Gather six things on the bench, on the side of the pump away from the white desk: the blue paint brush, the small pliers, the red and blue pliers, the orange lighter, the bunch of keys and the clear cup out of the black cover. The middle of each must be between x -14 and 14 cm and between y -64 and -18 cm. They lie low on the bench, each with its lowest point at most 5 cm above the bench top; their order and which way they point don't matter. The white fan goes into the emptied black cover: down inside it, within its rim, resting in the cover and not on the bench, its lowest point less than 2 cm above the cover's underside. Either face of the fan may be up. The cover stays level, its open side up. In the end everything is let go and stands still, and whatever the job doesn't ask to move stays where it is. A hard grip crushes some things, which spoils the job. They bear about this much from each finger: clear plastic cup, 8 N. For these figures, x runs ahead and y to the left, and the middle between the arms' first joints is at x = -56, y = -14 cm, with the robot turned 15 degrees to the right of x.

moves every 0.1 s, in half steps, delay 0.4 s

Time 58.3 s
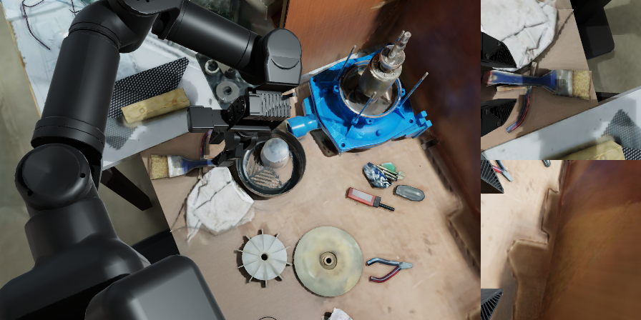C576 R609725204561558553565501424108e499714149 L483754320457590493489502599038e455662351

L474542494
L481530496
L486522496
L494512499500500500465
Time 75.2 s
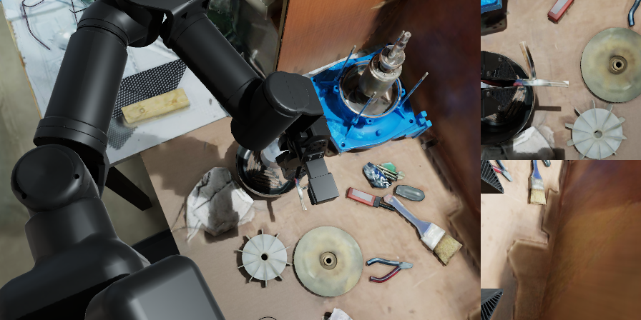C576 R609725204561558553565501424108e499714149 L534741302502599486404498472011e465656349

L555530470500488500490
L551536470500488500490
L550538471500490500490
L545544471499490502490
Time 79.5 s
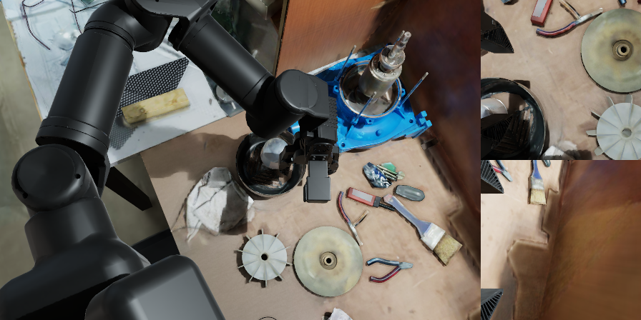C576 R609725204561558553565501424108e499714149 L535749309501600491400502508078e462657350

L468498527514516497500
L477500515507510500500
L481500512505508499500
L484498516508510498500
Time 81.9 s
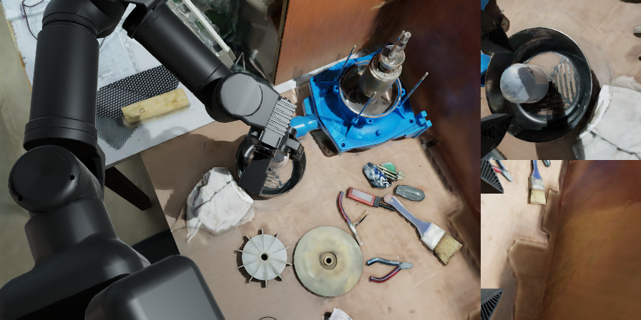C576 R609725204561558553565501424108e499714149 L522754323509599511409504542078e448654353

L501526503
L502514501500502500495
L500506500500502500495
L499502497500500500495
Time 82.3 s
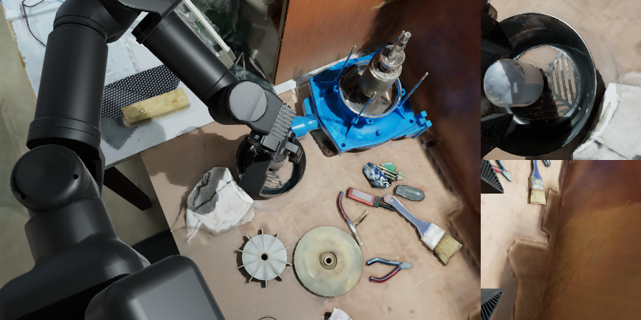C576 R609725204561558553565501424108e499714149 L522763324509599511410503543078e451657353

L501502498500500500495
L499502497500500500495
L500502500500500500495
L500502500500500500495
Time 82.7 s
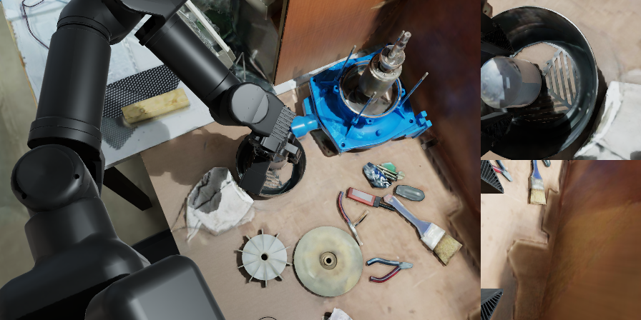C576 R609725204561558553565501424108e499714149 L522765324509599511410503543074e452657352

L500500500500500500495
L500500500500500500495
L500500500500500500495
L500500500500500500495
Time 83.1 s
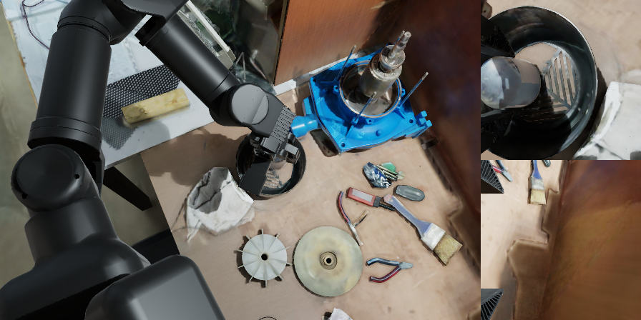C576 R609725204561558553565501424108e499714149 L522765324509599511410503543068e452657352

L500500500500500500495
L500460500500500500508
L500420500
L509398501
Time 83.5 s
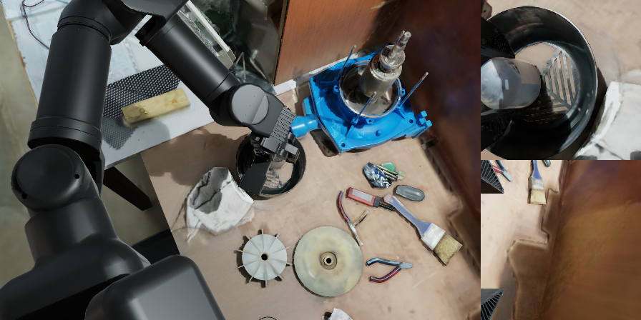C576 R609725204561558553565501424108e499714149 L522765324509599511410503543066e451657352

L509398501
L508438502
L508478502
hold
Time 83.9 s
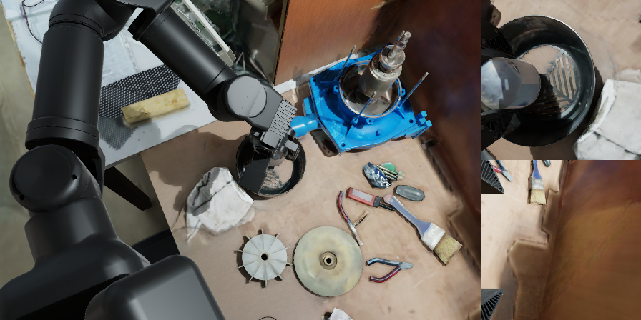C576 R609725204561558553565501424108e499714149 L521753324507599511410502543066e448654353

hold
L518484481500502500500
L535470460500506500500
L530476469499506497500
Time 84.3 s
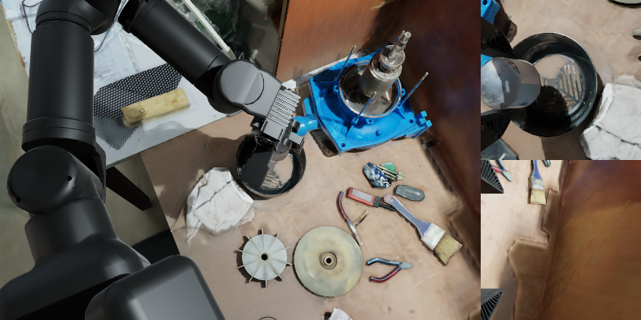C576 R609725204561558553565501424108e499714149 L522745324509599511410503543066e446651354

L530486469499506497500
L542488457501506498500
L552488447501508498500
L551492449498508499500
L552496452500508500500
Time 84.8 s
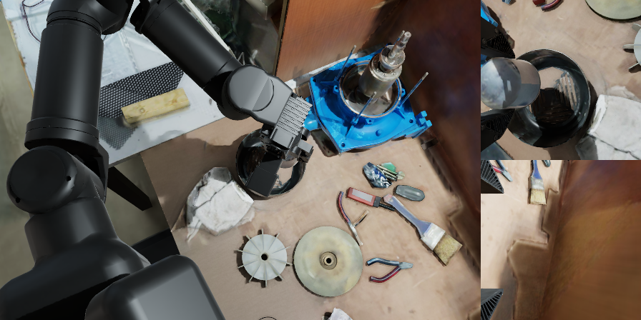C576 R609725204561558553565501424108e499714149 L528742317509599510412503546066e453650353

L554498453501508498500
L552500452499508497500
L553500454499508497500
L557502455501508498500
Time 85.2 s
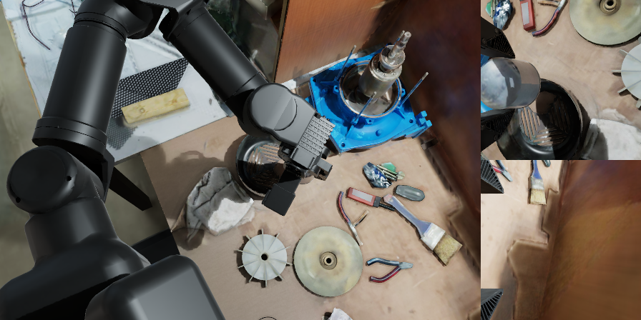C576 R609725204561558553565501424108e499714149 L538740307510599510414504552066e465651350

L557504455500508500500
L558508458500508500500
L558508460499508497500
L558510460499508497500
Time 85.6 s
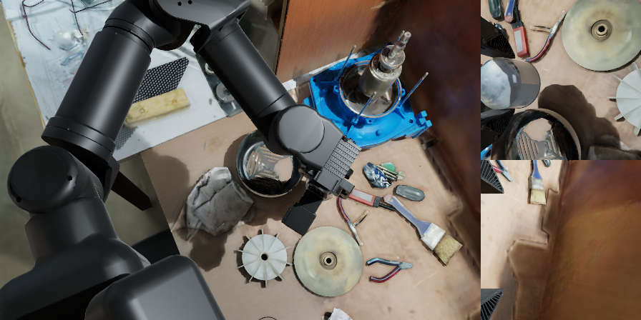C576 R609725204561558553565501424108e499714149 L549740297512599509418505557066e478652344

L560512461501508498500
L559516463501508498500
L559520463501508498500
L559524467501506498500
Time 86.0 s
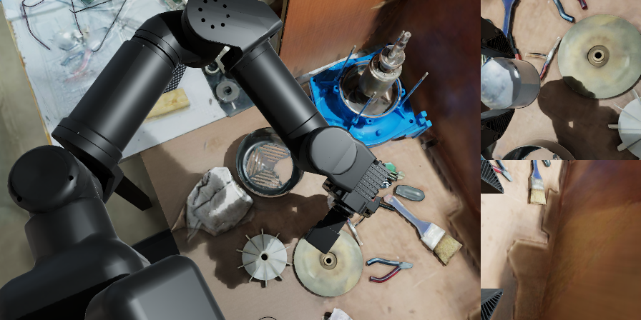C576 R609725204561558553565501424108e499714149 L561742289514599508422506562066e489653336

L558526469499506497500
L556534473501506498500
L552540475501506498500
L546548478500506500500
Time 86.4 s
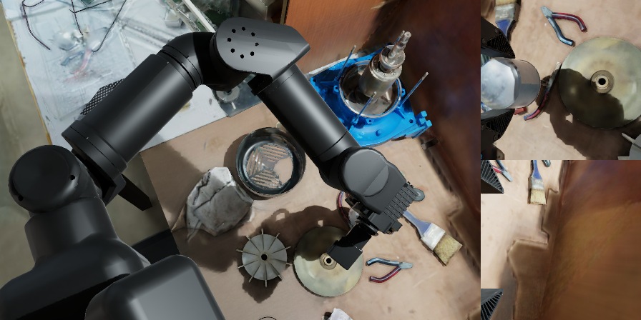C576 R609725204561558553565501424108e499714149 L573746281516598508426506567066e499656326

L540554484500504500500
L527554490
L515550495502502501500
L508538498
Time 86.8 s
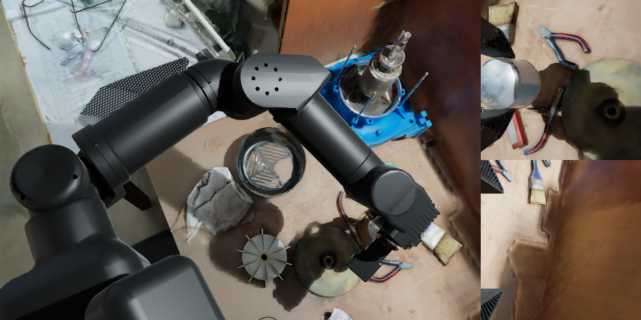C576 R609725204561558553565501424108e499714149 L584753275517598507429507570066e505660315

L503528499e497530486
L500516500500500500514e494522499
L496508495497498501513
L500500500498498499510
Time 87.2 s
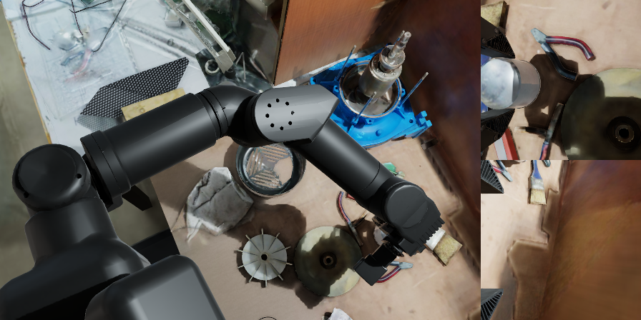C576 R609725204561558553565501424108e499714149 L589763274517598507430507572066e508665307

hold
hold
hold
hold
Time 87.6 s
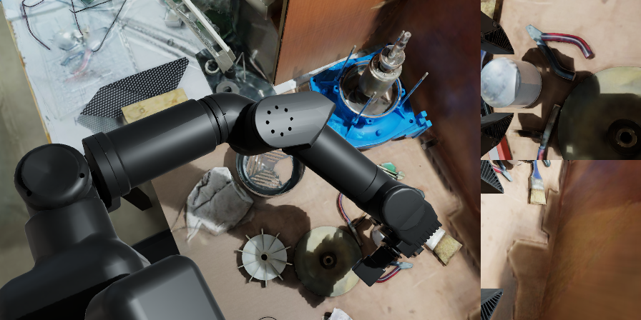C576 R609725204561558553565501424108e499714149 L589765274518598508430507571078e508668306

L498470499500500500530
L495440497500500500530
L499422497501500498522
L499422497501502498508
L499454497
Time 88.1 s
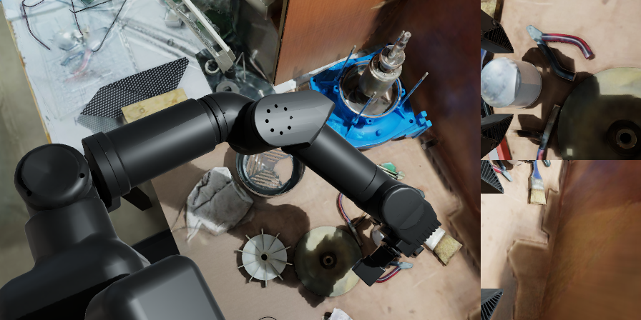C576 R609725204561558553565501424108e499714149 L588763273517598507430507571085e508666307

L502482501
hold
hold
hold
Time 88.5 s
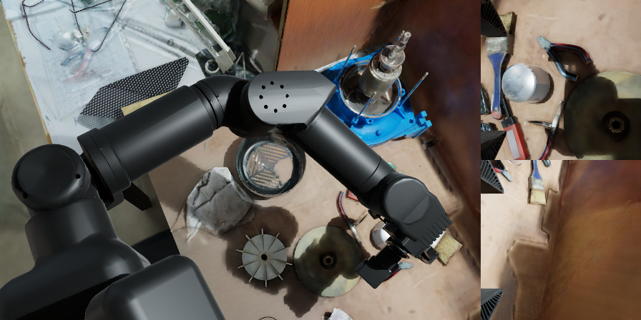C576 R609725204561558553565501424108e499714149 L587750273518598508431507572109e507661312

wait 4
L471504502494488506500
L442508503489476510500
L430510500487472513500
L428510497486474512500
L429508498487474511500
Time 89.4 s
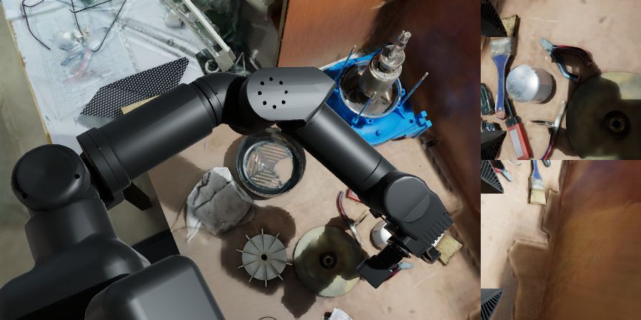C576 R609725204561558553565501424108e499714149 L585749273516598507428507569109e505661315

L427510498487474511500
L429510495486474508500
L428510499486474508500
L428508499486474508500
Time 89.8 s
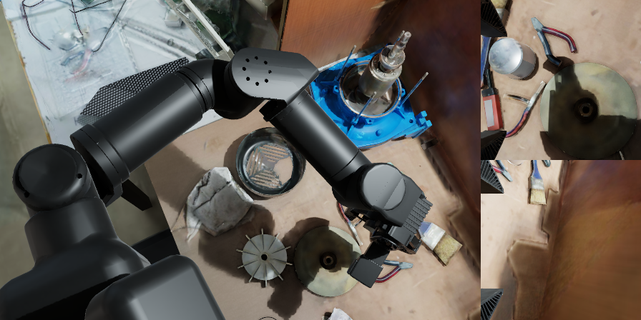C576 R609725204561558553565501424108e499714149 L571751275507600501414505551109e499664323

L429508498485474505500
L429510498485474505500
L428510499487474506500
L429508498486474503500
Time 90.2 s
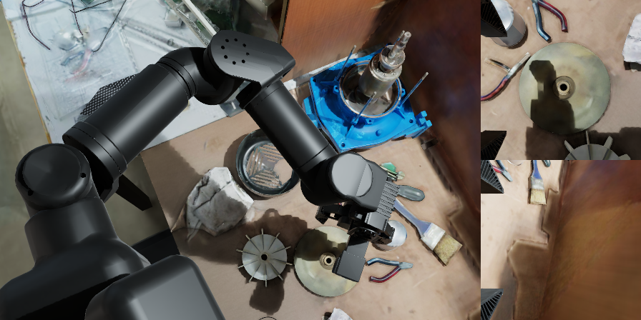C576 R609725204561558553565501424108e499714149 L556753275501600492405504532109e490668331

L428508497486474503500
L427508498486474503500
L429508498487474502500
L428510499487474502500
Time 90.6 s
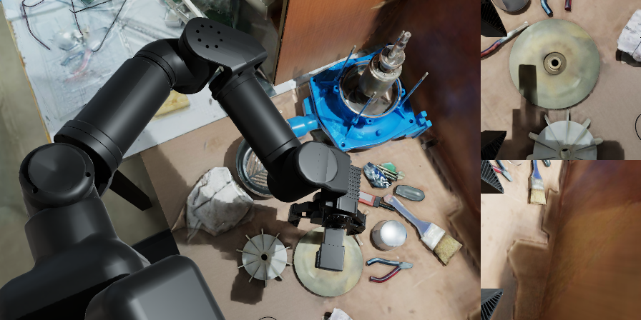C576 R609725204561558553565501424108e499714149 L542754275501598483401503513109e478672338

L428508499487474502500
L433508500489476503500
L444506497490480501500
L455506497493484500500
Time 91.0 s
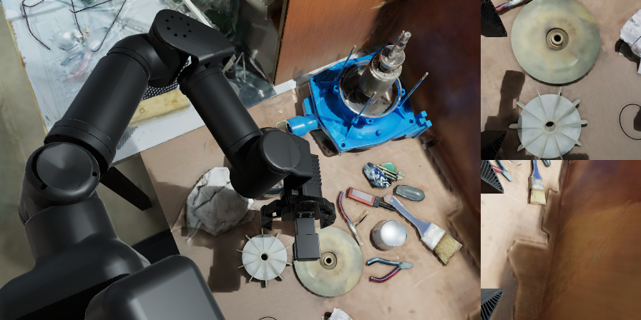C576 R609725204561558553565501424108e499714149 L528756276504597474400502492109e465676343

L475504499497492501500
L479502499497492501500
L479502499497490498500
L477504500496492500500
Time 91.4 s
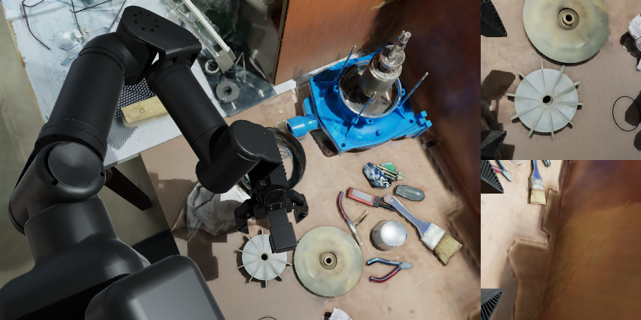C576 R609725204561558553565501424108e499714149 L516757276508595469403501477109e452678345

L481504500497494501500
L486502501498494499500
L485502498497494501500
L484502500497494501500
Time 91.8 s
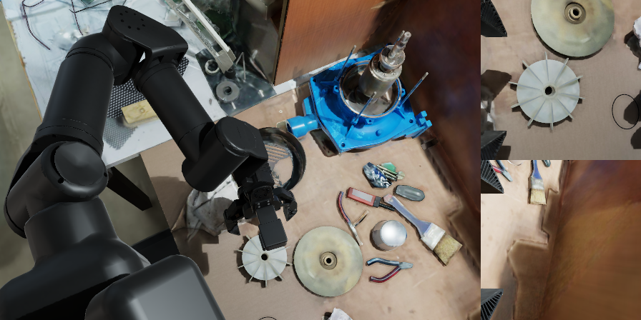C576 R609725204561558553565501424108e499714149 L512758276510594468404500471109e447679346

L487502499
L491502499
hold
hold
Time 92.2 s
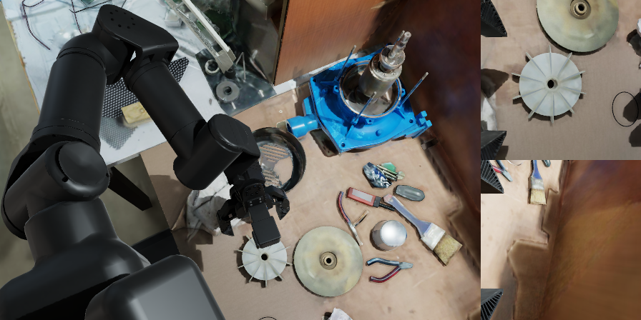C576 R609725204561558553565501424108e499714149 L509758276511594467405500467109e443679346

hold
hold
L509524493500506500500
L518546490500514500500
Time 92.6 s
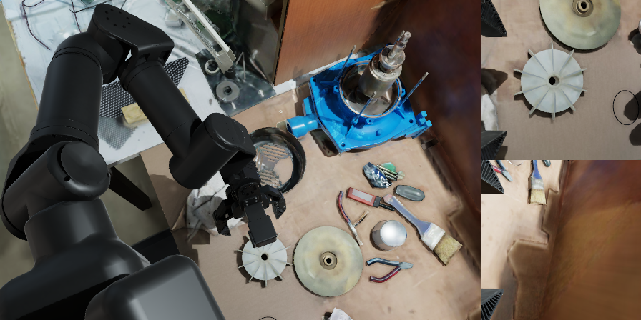C576 R609725204561558553565501424108e499714149 L508758276511594467406500467109e442679346

L514558485499512502500
L511556486
L504536489
L500530488
L503532488
L499524490
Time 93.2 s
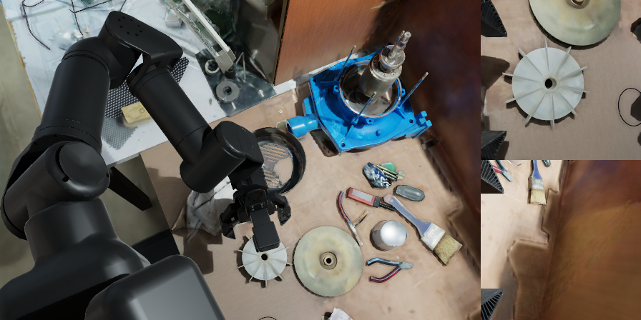C576 R609725204561558553565501424108e499714149 L512768274509593465404500473109e445682344

L500518493
L501518494
L492512490
L487504490500498500500
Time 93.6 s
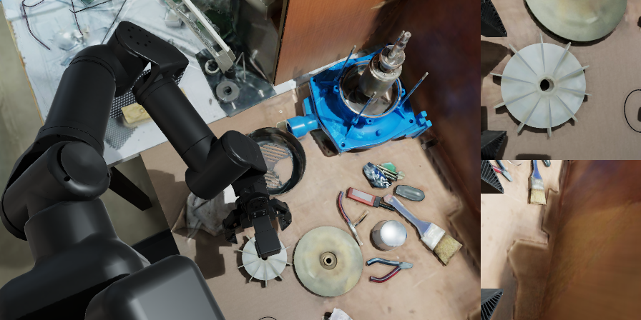C576 R609725204561558553565501424108e499714149 L512773272509593465404499473109e447685342

L488502493
L493502491500488500500
L498500487500476500500
L497498482500482500500
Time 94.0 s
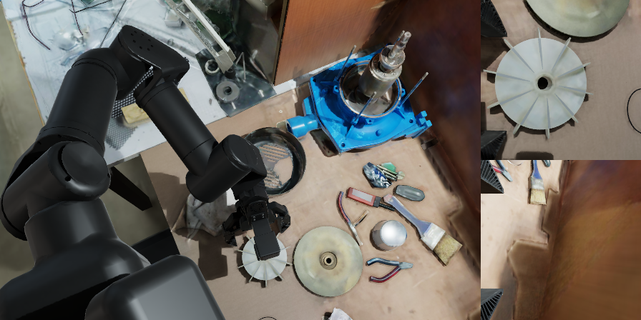C576 R609725204561558553565501424108e499714149 L511776271510593466404500473109e447687341

L499498486500494500500
L503500488
L502500492
hold
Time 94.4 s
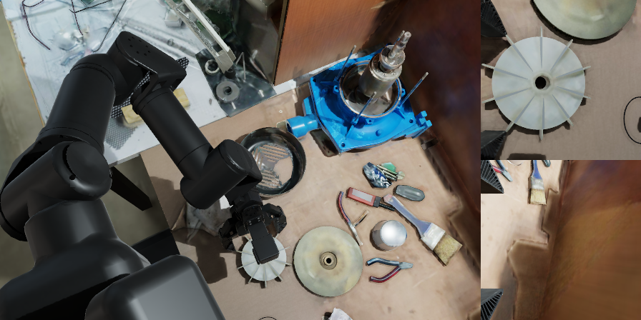C576 R609725204561558553565501424108e499714149 L510776269514594468408500462109e445690339

hold
hold
L498500503500496500500
L496502507500492500500
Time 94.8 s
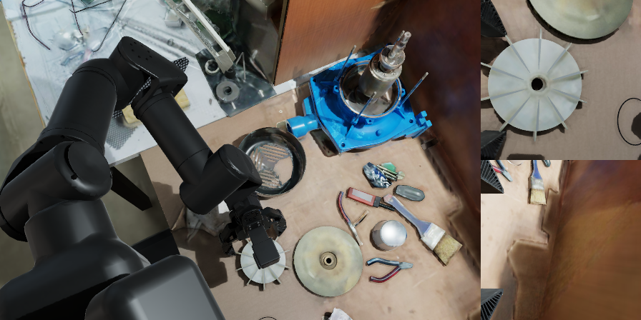C576 R609725204561558553565501424108e499714149 L510776268514594467408500462109e445691338

L500500507499494502500
L507500504
L512500500500510500500
L514498492499522497500
L510500494501518498500
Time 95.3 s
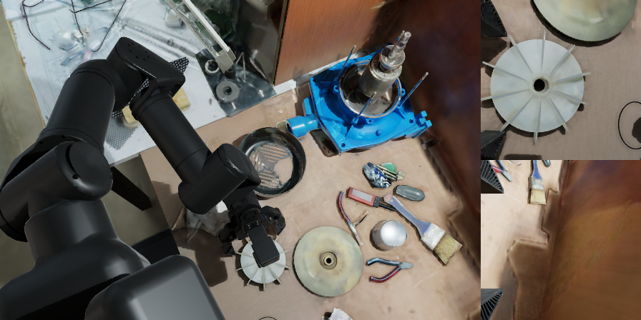C576 R609725204561558553565501424108e499714149 L510776268514594468409500459109e445691338

L507500497502508501500
L505498491
L503500495
hold
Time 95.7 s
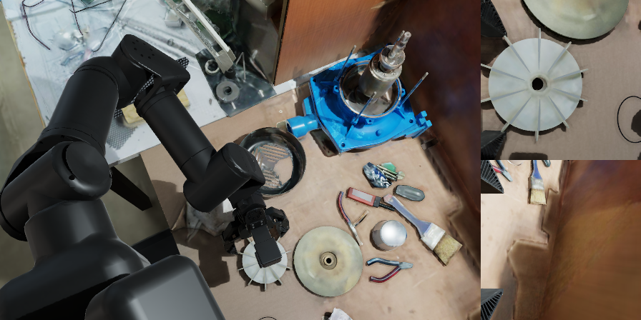C576 R609725204561558553565501424108e499714149 L512776268511593466405500468109e448690339

hold
hold
L502500501500500500484
L502500501498500499484
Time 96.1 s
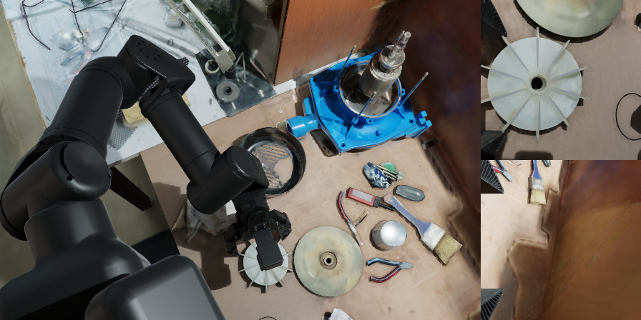C576 R609725204561558553565501424108e499714149 L512776267510594466405499469109e449690339

L502500501498500499485
L499500502500500500486
L499500502502500501486
L499452502
L500402500
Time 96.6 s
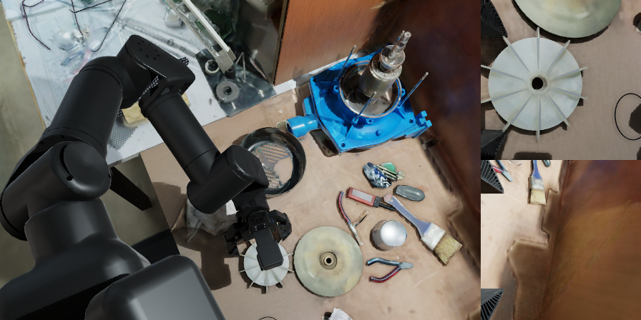C576 R609725204561558553565501424108e499714149 L513776266511593466405500469107e449690339

L511424497
L510474499
L500498500
hold
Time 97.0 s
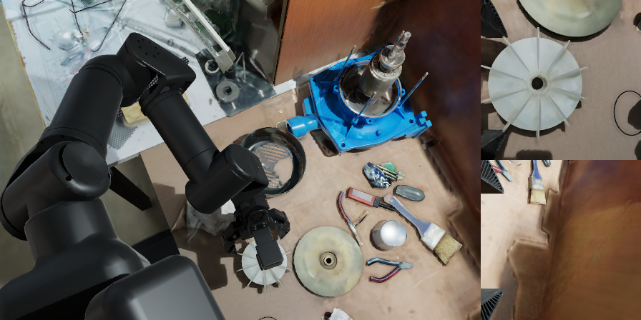C576 R609725204561558553565501424108e499714149 L511767267509594467405498468107e450689340

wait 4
L504468521504510500490
L509438543508522502490
L521444559511526497490
L521462563513526498490
L515476565513528501490
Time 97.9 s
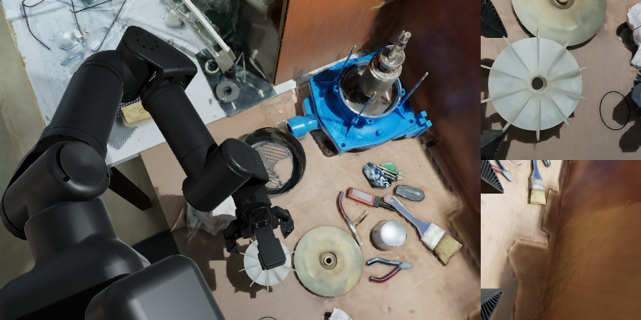C576 R609725204561558553565501424108e499714149 L511762268508594467404498472107e452684342

L520478565513528498490
L516482567514528499490
L516482567514528499490
L516484567513528498490
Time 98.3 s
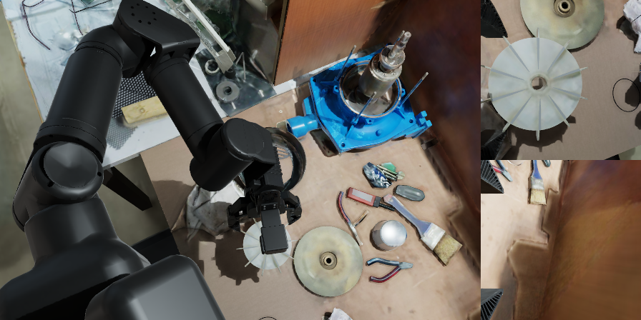C576 R609725204561558553565501424108e499714149 L515752279501596473400499493107e453672348

L517486569514528497490
L516488570514528497490
L516488567514528497490
L515490569512528495490
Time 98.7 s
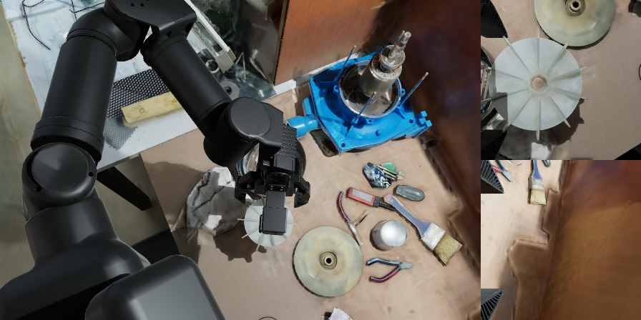C576 R609725204561558553565501424108e499714149 L517748292497598482401500515107e452664351

L514492566512528495490
L508496545508514498490
L507496535507514497490
L509498540507520497490
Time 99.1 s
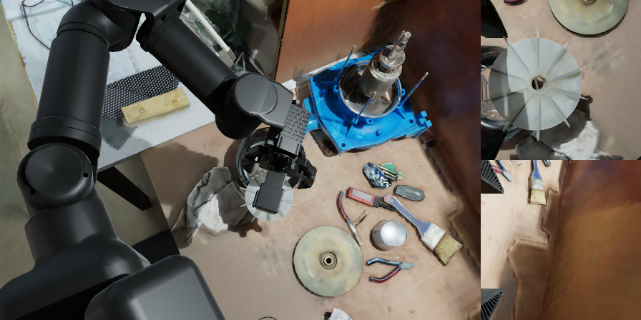C576 R609725204561558553565501424108e499714149 L520746305497600491407500537107e450660352

L508498545507516497490
L505498526504508498490
L504500521504508498490
L506502522504510498490
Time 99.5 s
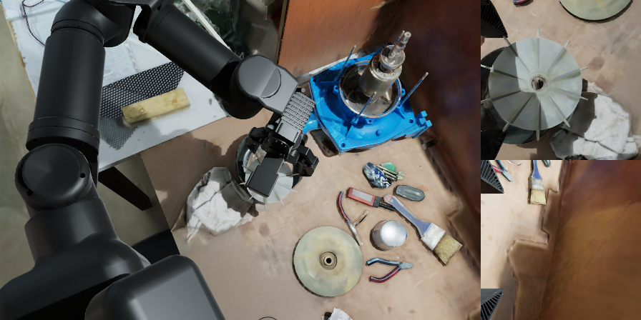C576 R609725204561558553565501424108e499714149 L522745314498600497413500550107e449657353

L505502524504508498490
L503502518503506499490
L502502515503506499490
L504502516504508498490
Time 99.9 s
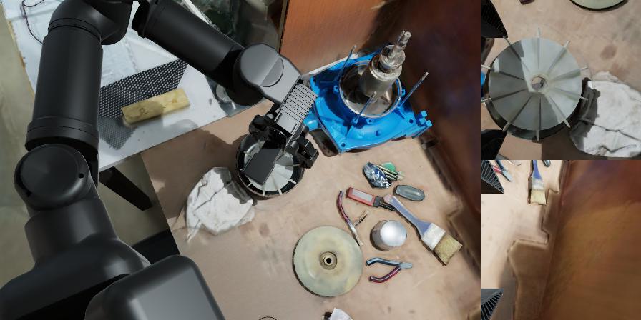C576 R609725204561558553565501424108e499714149 L523744319500600500417500556107e448656353

L504502516502508497490
L503502514
L499502509
L501500503
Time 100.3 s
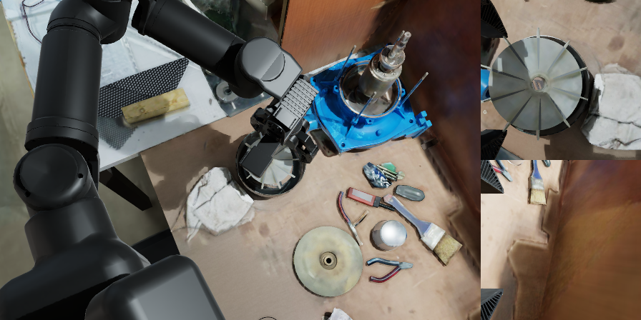C576 R609725204561558553565501424108e499714149 L524744322502600502421500561107e448656353

L499500502
hold
hold
L498526499
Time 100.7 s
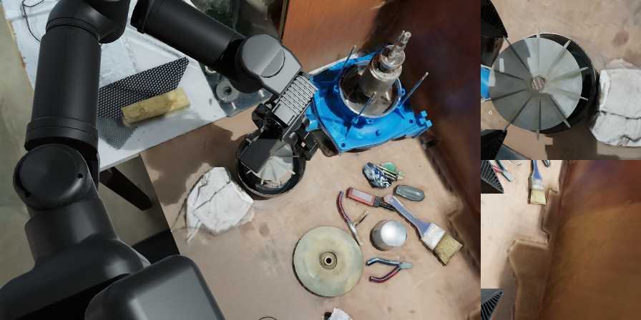C576 R609725204561558553565501424108e499714149 L524744324502600503421500562107e448656353

L498550499
L495564497
L497564498
L497558498
L496550500
L497536501
L497528501
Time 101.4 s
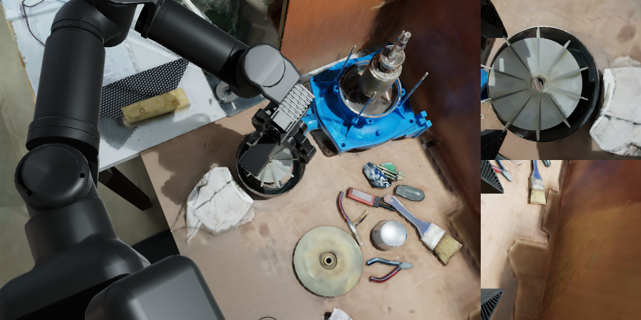C576 R609725204561558553565501424108e499714149 L525755324503600503422501562107e450659352

L498514499502500501514
L498506499
hold
hold
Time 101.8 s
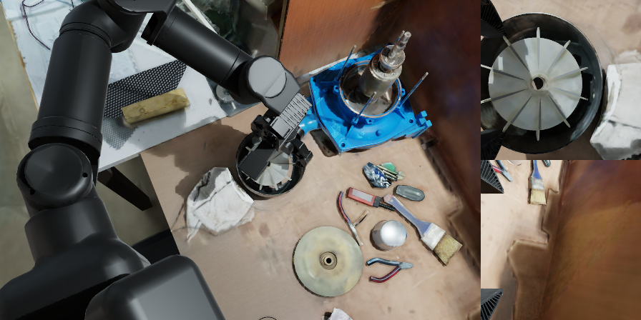C576 R609725204561558553565501424108e499714149 L525763324503600503421501562107e452661352

hold
L502490504
L507478509
L509440508
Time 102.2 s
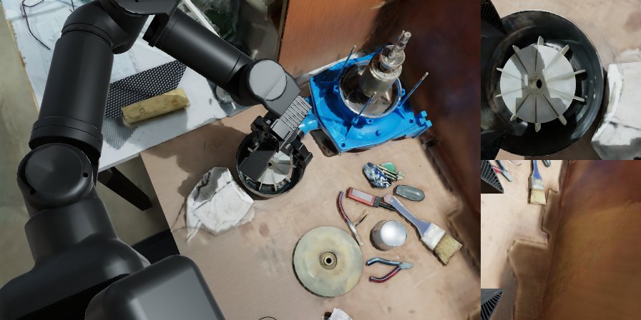C576 R609725204561558553565501424108e499714149 L524763324502600503421500562108e452662351

L506408506
L508394502
L506394501
L506438501
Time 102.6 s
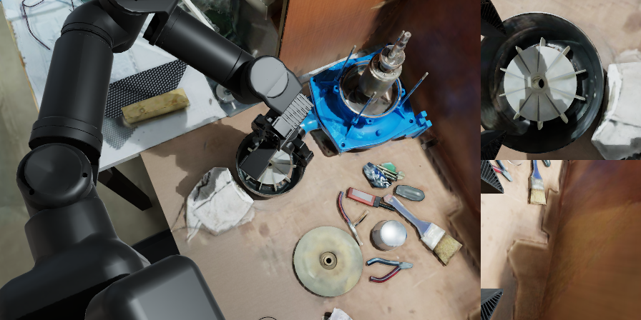C576 R609725204561558553565501424108e499714149 L524758325501600503421499562108e451660352

L509478501
hold
hold
hold
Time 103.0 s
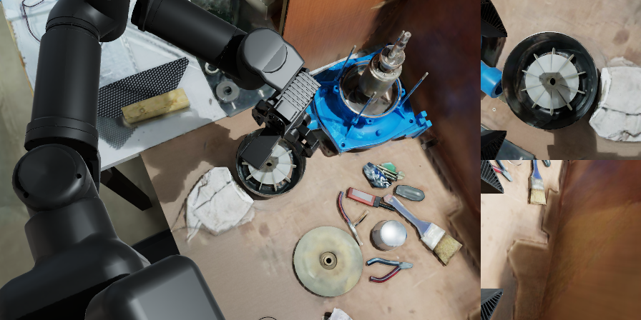C576 R609725204561558553565501424108e499714149 L525740325502600503421500562108e448655353

hold
hold
hold
hold
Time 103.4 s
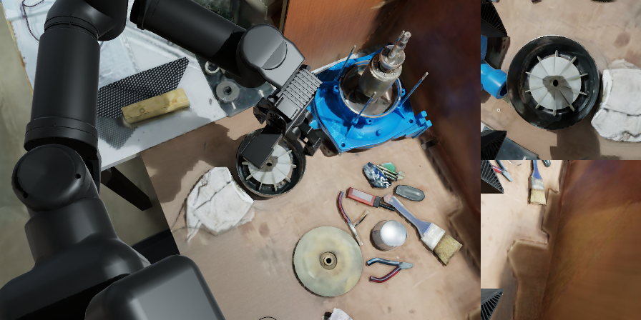C576 R609725204561558553565501424108e499714149 L525740325502600503421500562108e448654353

hold
hold
hold
hold
